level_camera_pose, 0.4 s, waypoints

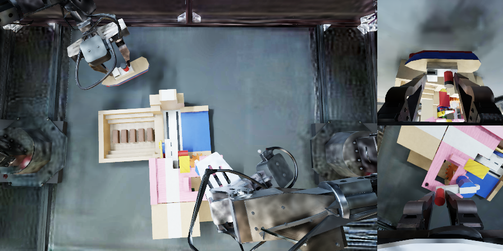R 62 477 -77, -1 100 -1, -49 1 87, 16. L -192 587 232, 27 86 -43, 89 -4 46, 46. Camera 699, 0 99 12, 100 0 0
R515619231499600499451501587016 L452647308527586457589496546046

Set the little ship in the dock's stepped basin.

R515619231500600500451500587000 L483623308545581463585472544000
